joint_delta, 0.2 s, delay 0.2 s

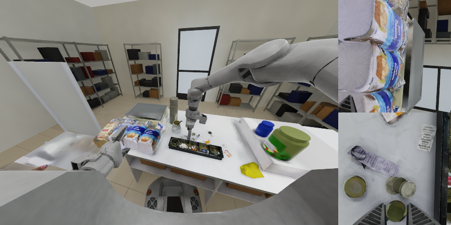R joints 20 -15 -135 -73 -108 46 -43, 280 -124 16, -8 3 -100, -96 26 9, 26. L joints 153 -18 -12 -163 -97 21 25, 121 251 187, 93 -1 -36, 36 1 93, 119. Base. Camera -227 25 568, 84 0 -54, 0 -100 -1

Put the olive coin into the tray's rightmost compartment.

R506497500489500501500493 B500500500
